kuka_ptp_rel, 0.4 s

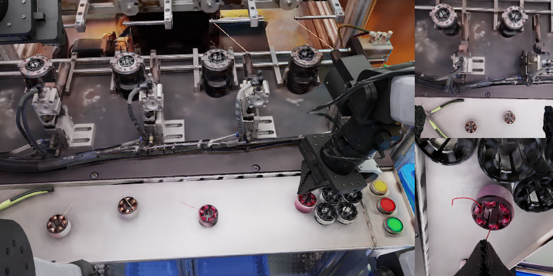R joints 11 77 42 -54 -21 84, 185 -127 57, -4 36 -93, -96 -27 -6, 2. L joints 12 76 100 -84 7 9, 276 263 320, 50 -1 -87, 0 -100 2, 94. Camera -117 56 622, 60 -3 -80, -6 -100 0

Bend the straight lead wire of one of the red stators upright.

R: PTP_REL {A1 0.35, A2 -0.13, A3 0.10, A4 -0.05, A5 0.19, A6 0.42}
R: GRIP(0.0)
